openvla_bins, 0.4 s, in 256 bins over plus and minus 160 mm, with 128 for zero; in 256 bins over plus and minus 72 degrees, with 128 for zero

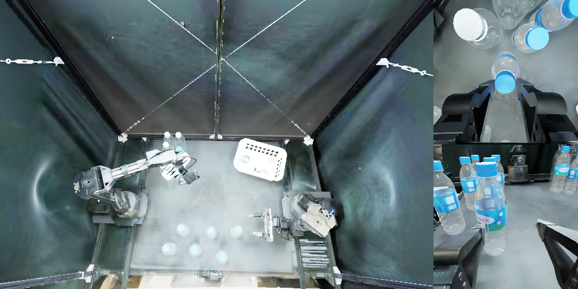R 159 395 1090, -100 -5 0, 4 -90 44, 63. L -191 137 1109, -4 43 90, 68 -65 34, 27. Camera 1252, 2 -45 -90

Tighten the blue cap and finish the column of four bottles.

127 136 125 128 126 125 255 121 124 133 128 126 126 62
